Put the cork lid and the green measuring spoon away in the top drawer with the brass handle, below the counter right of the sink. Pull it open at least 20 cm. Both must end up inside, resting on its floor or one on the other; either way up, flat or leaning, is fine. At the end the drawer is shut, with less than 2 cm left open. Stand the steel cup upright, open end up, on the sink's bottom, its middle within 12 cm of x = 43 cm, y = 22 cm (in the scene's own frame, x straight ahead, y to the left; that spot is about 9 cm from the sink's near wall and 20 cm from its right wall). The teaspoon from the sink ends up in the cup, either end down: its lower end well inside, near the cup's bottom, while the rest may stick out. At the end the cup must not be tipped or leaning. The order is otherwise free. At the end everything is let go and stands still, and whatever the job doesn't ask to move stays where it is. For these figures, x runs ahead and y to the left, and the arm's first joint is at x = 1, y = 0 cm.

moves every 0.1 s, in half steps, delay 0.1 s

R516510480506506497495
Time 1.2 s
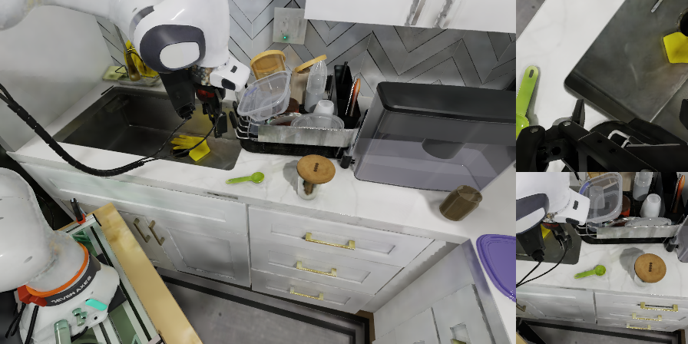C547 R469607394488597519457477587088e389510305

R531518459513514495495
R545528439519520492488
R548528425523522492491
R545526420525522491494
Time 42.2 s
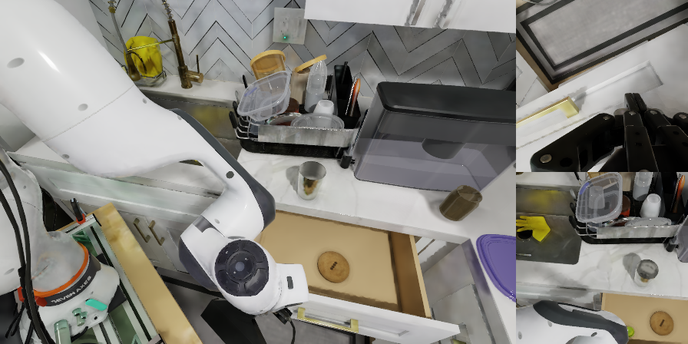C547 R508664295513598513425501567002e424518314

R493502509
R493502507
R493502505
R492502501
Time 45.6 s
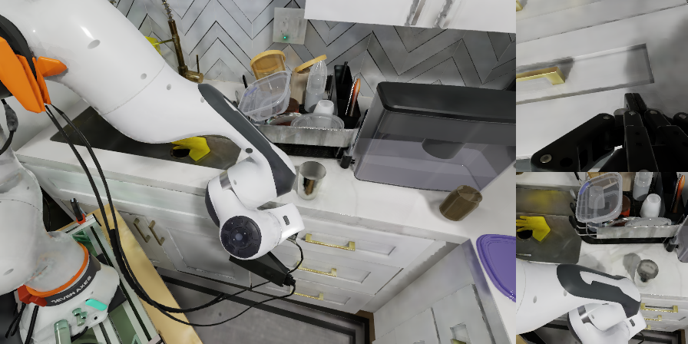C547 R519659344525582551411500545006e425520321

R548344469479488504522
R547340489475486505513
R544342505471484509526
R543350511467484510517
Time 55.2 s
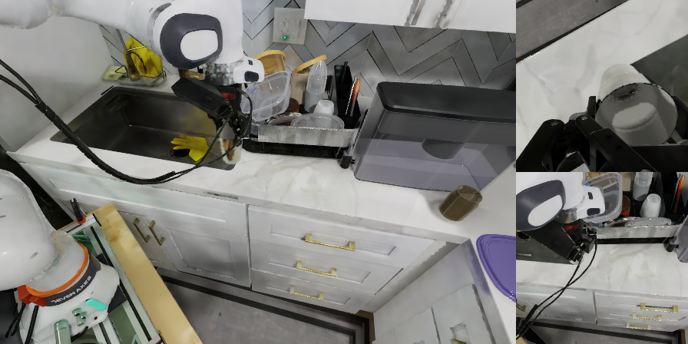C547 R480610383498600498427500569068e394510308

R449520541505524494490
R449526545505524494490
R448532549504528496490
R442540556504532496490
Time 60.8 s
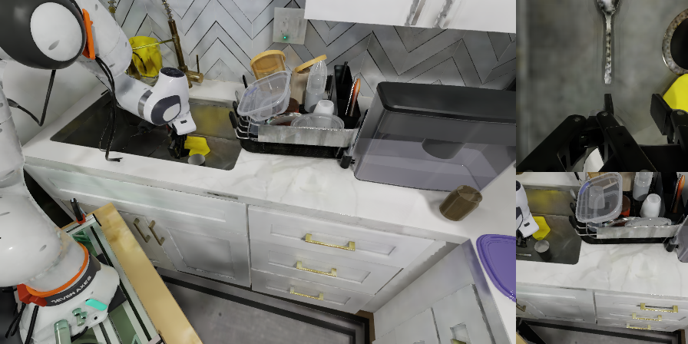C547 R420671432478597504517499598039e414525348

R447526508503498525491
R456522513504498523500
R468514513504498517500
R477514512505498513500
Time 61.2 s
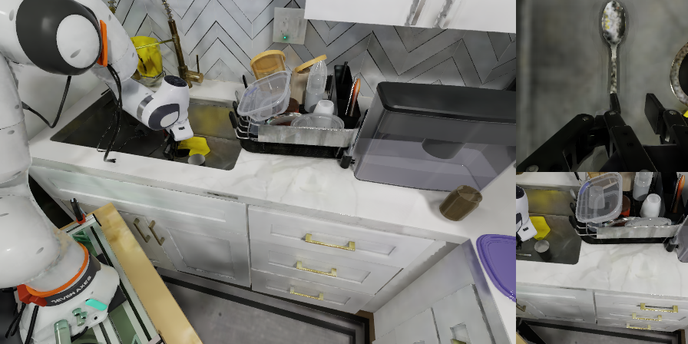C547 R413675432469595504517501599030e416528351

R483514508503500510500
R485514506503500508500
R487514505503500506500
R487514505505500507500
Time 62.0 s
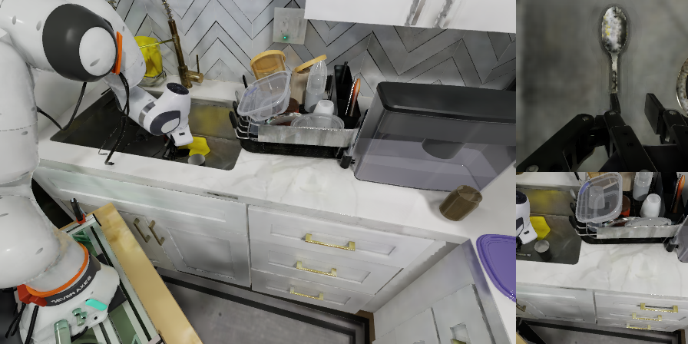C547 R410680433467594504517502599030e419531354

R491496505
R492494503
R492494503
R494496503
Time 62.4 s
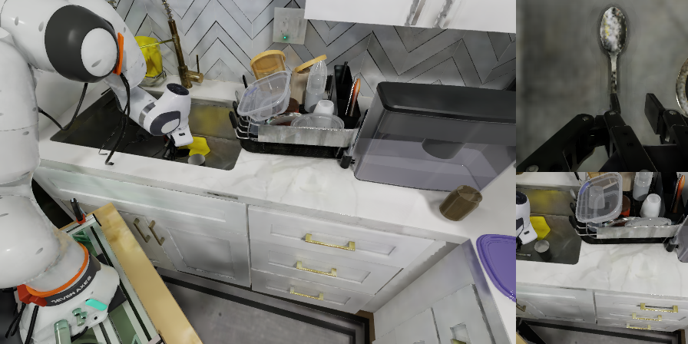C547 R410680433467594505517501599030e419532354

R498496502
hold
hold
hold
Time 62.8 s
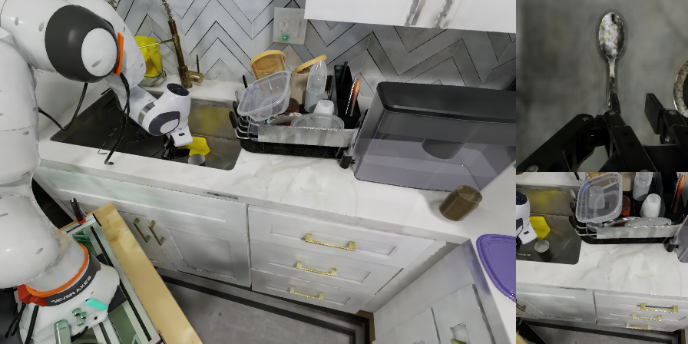C547 R409680434466594506517500599030e419532354

hold
hold
hold
hold
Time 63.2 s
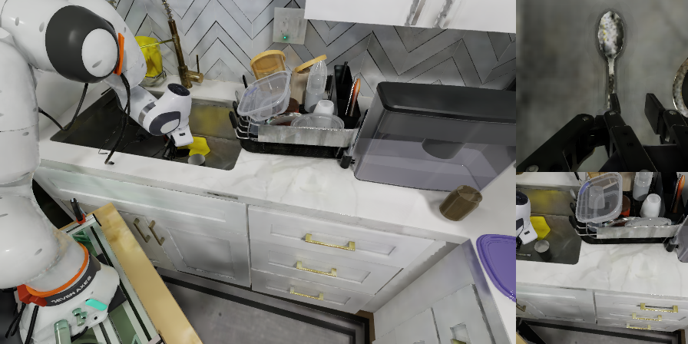C547 R410680434465594506517500599030e420532354

R495516487500498500500
R493534475500496500500
R489548475
R486556478
R485556488
R482552496
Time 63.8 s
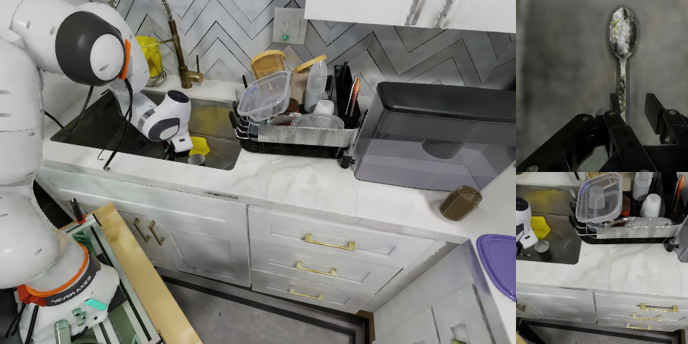C547 R408686431465594505515500599030e421534356

R482548500
R481546504
R487534507500498498471
R493522507500498498471
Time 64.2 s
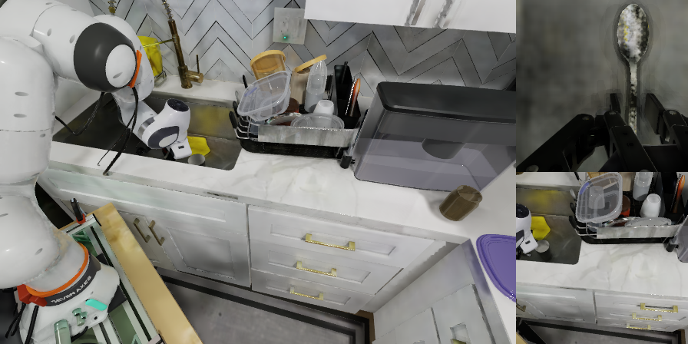C547 R405693430464593505515500599022e423538359

R499512508500498498474
R501508508500498498484
R501506506500498498493
R502508504498498498494
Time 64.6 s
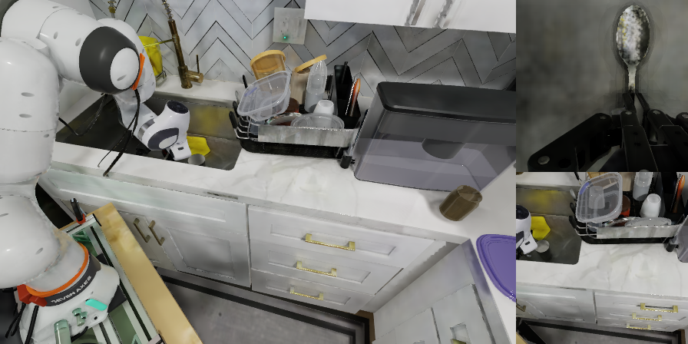C547 R405693431464593506515500599007e423539360

R502508502498498498494
R502506502
R500506498
R500506496
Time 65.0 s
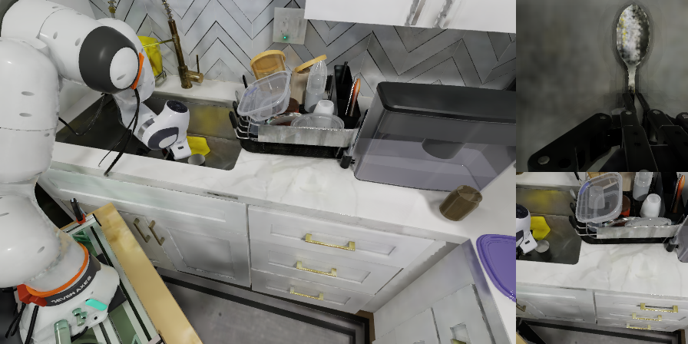C547 R405693432465594506514500599007e423539361

R501506494
R509480493
R517454492498500498494
R525422489495502487494
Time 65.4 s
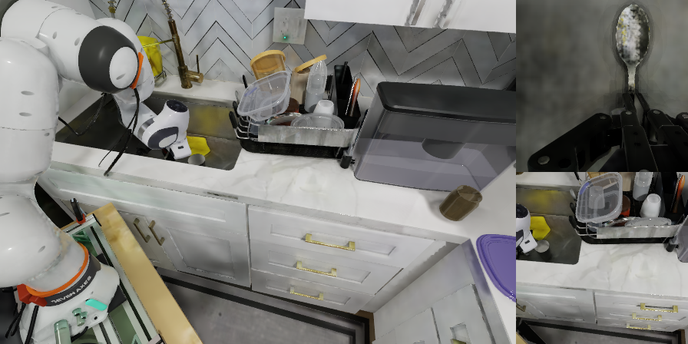C547 R406693432465594506515499599007e421538360

R528392485490504477494
R522390480486506464494
R511398475483510454494
R501412468483512450494
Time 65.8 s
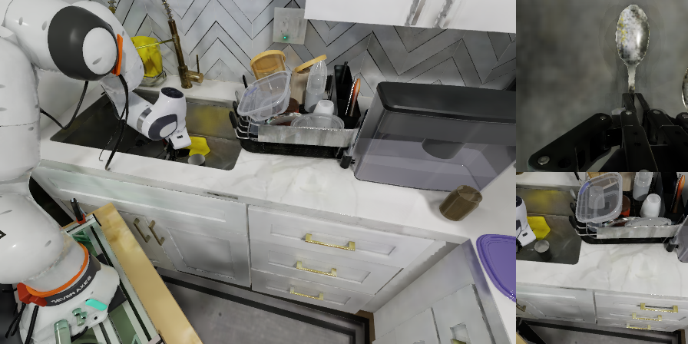C547 R411682434479598502516501599007e413532357

R498426466483512450494
R502432464483514450494
R510436465483514450494
R515436469483514450494
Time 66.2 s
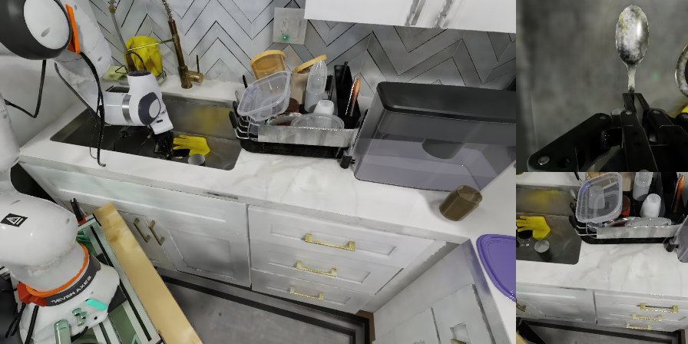C547 R410674432506600495520504598007e400526354

R517436474484514448494
R520434480486514448494
R524434485486514448494
R536432484486514448494
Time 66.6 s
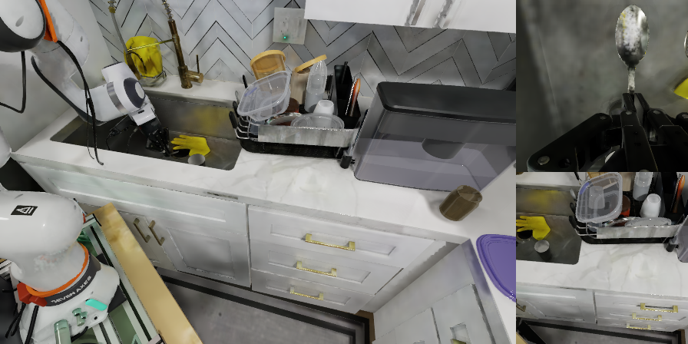C547 R412666429531594486526506596007e393524352

R548430485488512446494
R566426485488512446494
R580424483488512446494
R596422482486512448494
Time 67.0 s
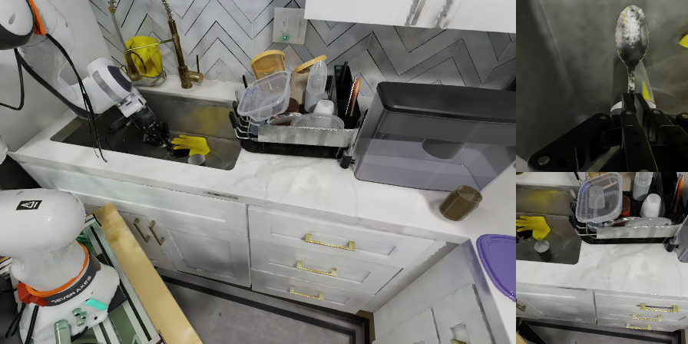C547 R420656427553582477533505594007e390524352

R608422484486512448494
R614422484486512448494
R616422485486510448494
R584448487488508460494
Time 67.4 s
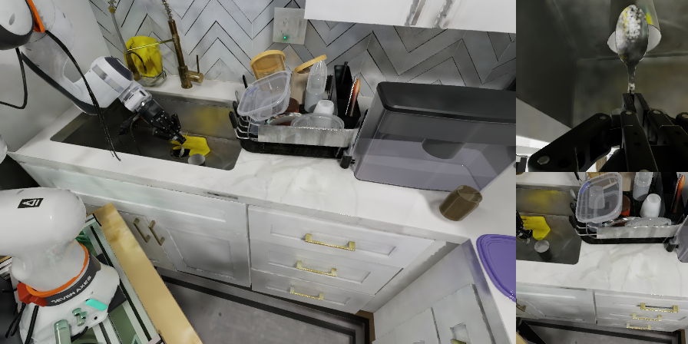C547 R437645424571563469539502592007e389525354

R551474492493506473494
R529494495496504483494
R519500496496502485494
R519502496495502487494
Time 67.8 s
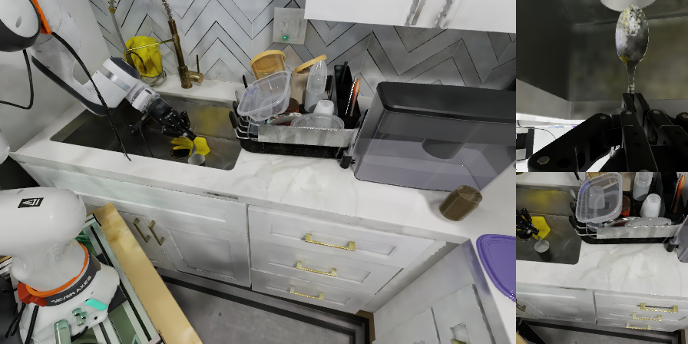C547 R444642424576555466541501591007e388527356

R515498496497502490494
R511496495499502494494
R506492497
R502492496
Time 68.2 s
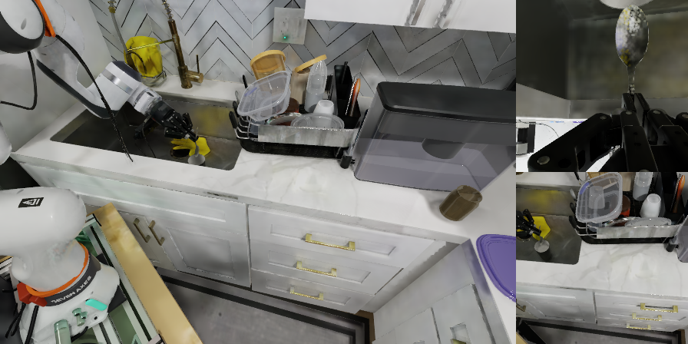C547 R446643424577553465541500591007e388528358

R502492496
R503492494
R500494496
R500496496
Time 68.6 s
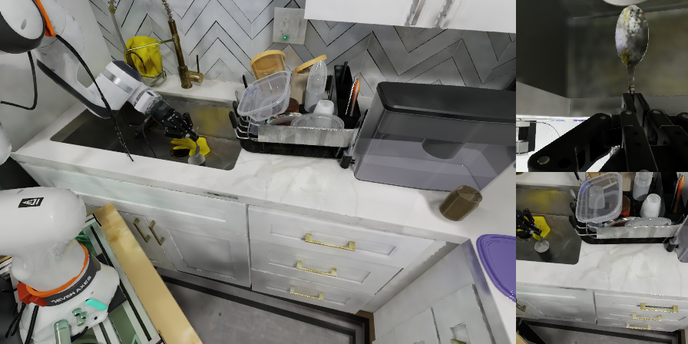C547 R446643423578552464542500591007e388528358

hold
hold
hold
hold
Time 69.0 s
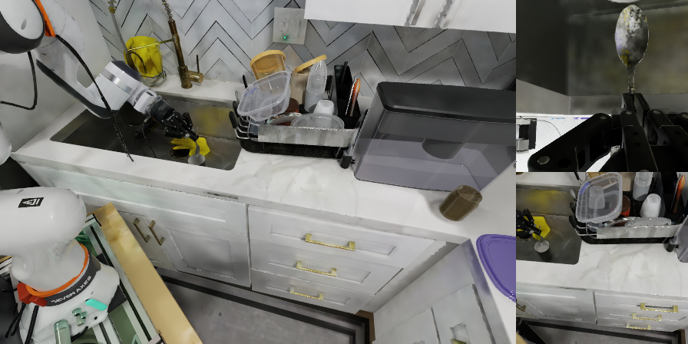C547 R446642423578551464542500591007e388528358

hold
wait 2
R498520500
R494540503
R489564505
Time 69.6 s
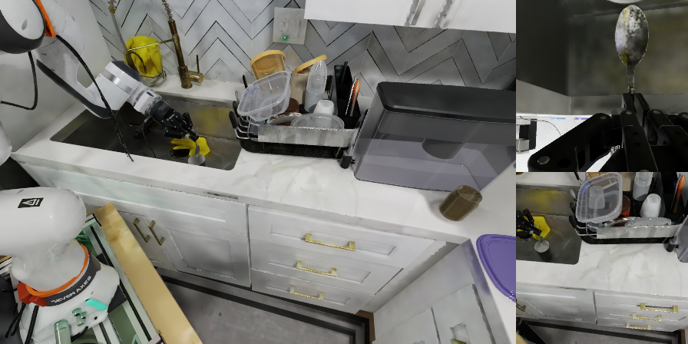C547 R446643423578551464542500591007e388529359

R487582509
R487594513
R488596517
R490596519
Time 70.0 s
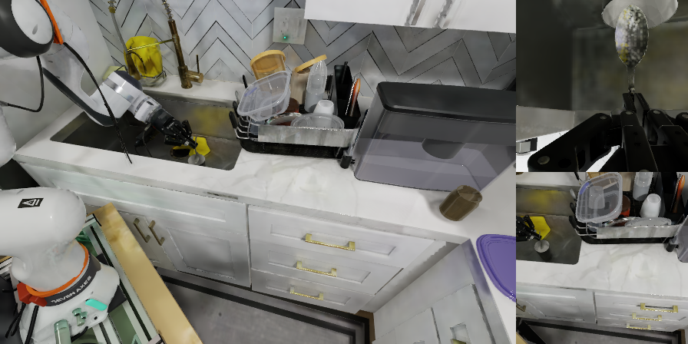C547 R443655422579550464542500591007e387534364

R490594521
R490586521
R490580519
R494558517502500502518
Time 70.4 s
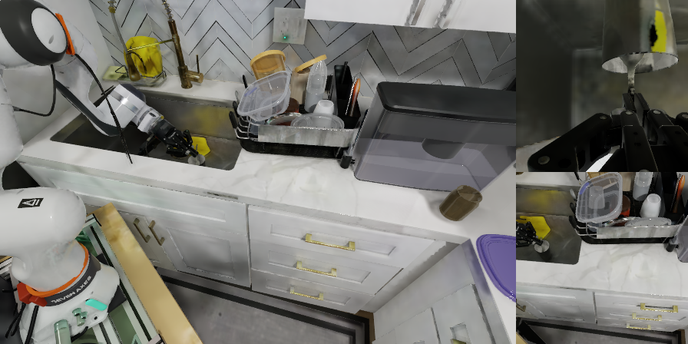C547 R442665423579550464541500591007e386540370

R496538514502500504518
R498524514502500504516
R499516512504500504507e491508505
R499514510
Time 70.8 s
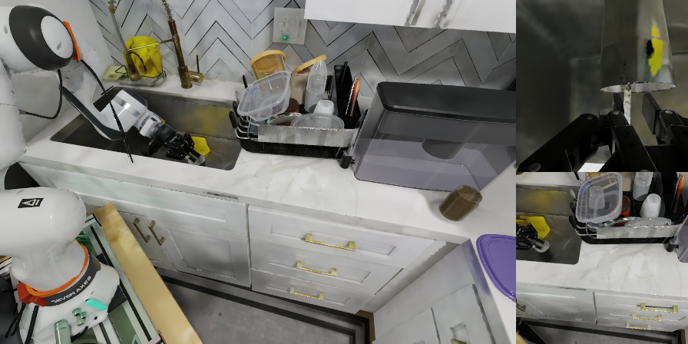C547 R442668424579550464541500591025e385542372

R497514508
R498512504
R496510502
R494506501
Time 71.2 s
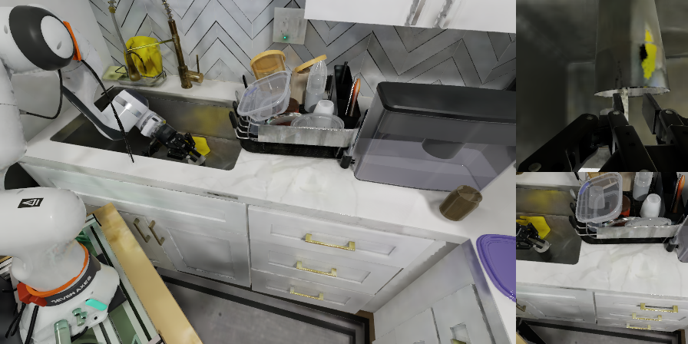C547 R442669425578551465541499591025e385542372

R496502502
hold
R485486506
R470472513
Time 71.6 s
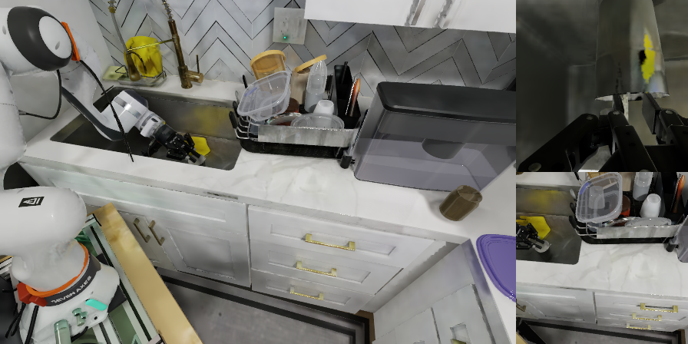C547 R440669426578552465541499591025e383543372

R454452519498500500505
R441432522496500500505
R444402516496500498526
R453382511496502500521
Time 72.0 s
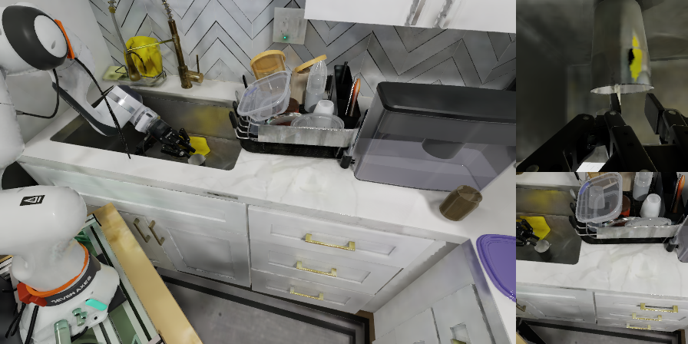C547 R434664430578552466541499591030e381541370

R466366502498502500540
R474360497498502500536
R483376490498502500540
R485394486498502500531
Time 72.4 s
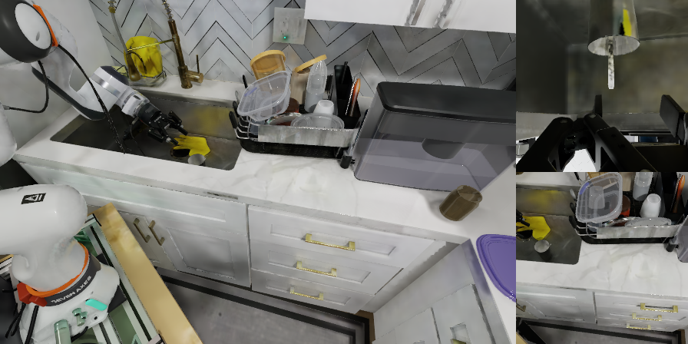C547 R429646433579552466541499591066e380535365

R492430483496502500522
R496458481496502500513
R498478480
R500484480
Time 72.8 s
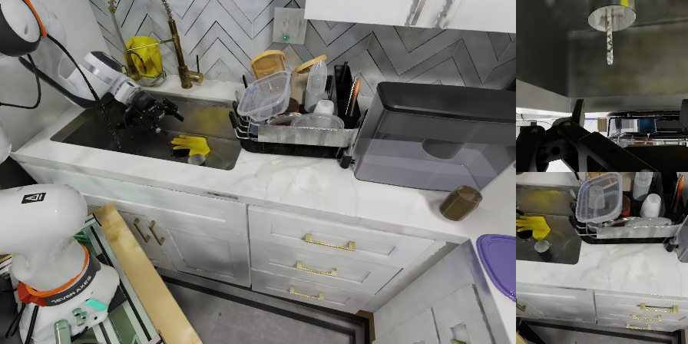C547 R428640434578552466541499591088e381532362

R500486480
R500486480
R500488484
R501490488
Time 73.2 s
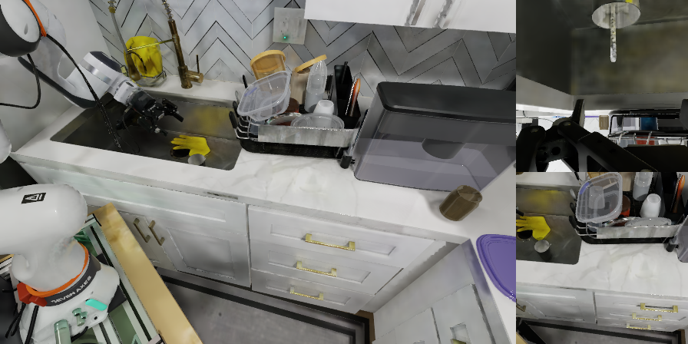C547 R427639432578551464541500591088e381531361

R503492492
R504494496
R504498500
hold
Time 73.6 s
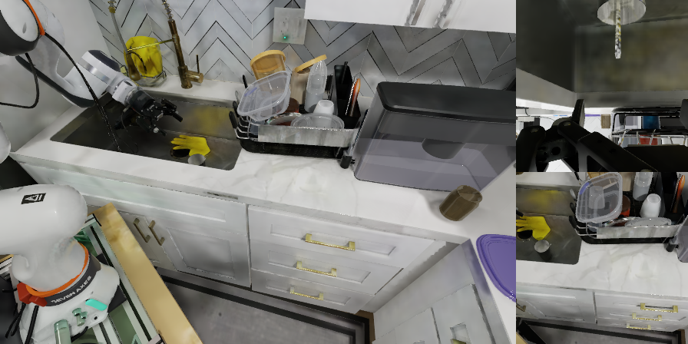C547 R428638431578551464542500591088e381531360

hold
R500502504
R502502504
R502502504
R502502504
R502502504
R502502504
R502502504
R502502504
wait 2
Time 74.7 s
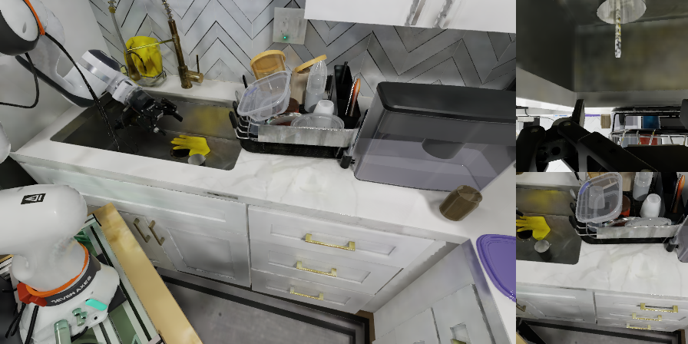C547 R428637431578551464541500591088e382530360

hold
hold
hold
hold
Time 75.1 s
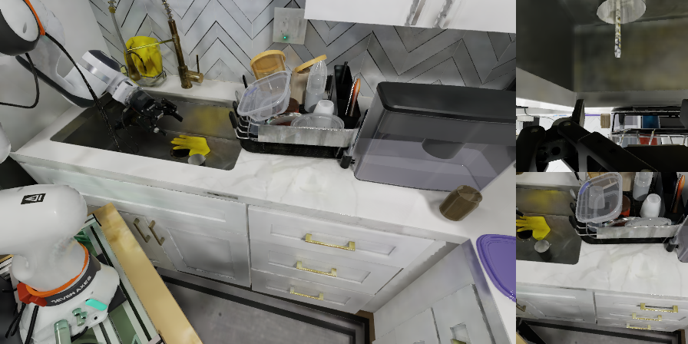C547 R428638431578551464541500591088e382531360

hold
hold
hold
hold
